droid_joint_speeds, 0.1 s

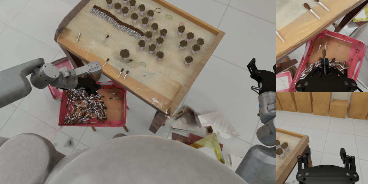R joints 11 11 0 -116 9 53 7, 568 -231 199, 95 15 -27, 16 -99 1, 69. L joints -83 102 116 -118 -52 24 -26, 304 328 -8, 37 -41 -83, -71 -70 3, 1. Camera 114 41 791, 29 13 -95, 42 -91 0

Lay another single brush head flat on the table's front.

[0.00, 0.00, 0.00, 0.00, 0.00, 0.00, 0.00, 0.00, -0.26, 0.11, -0.18, -0.29, -0.74, 0.70, 0.64, 1.00]
